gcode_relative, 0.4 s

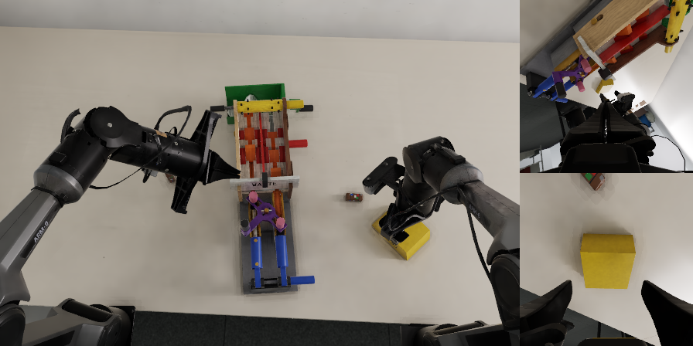R 223 -265 65, -18 -18 -97, 69 -72 0, 87. L 248 78 226, 8 -72 -69, 86 -31 41, 0. Camera -3 12 840, 38 3 -93, 5 -100 -1

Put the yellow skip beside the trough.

T1 G91 G1 X0.0 Y0.0 Z0.0 A0.0 B0.0 C0.0 S88.4
T2 G91 G1 X16.3 Y-0.1 Z13.9 A-6.3 B10.0 C10.2 S0.0
